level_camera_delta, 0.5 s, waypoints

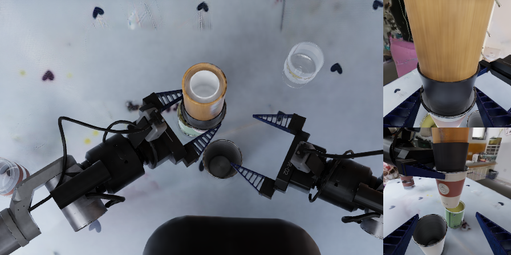R 106 980 196, -89 13 43, 43 -1 90, 103. L 22 927 247, 82 11 56, 57 -2 -82, 82. Camera 1145, 0 98 22, 100 0 0

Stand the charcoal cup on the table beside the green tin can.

R497481528500499501501 L489509519500500500484
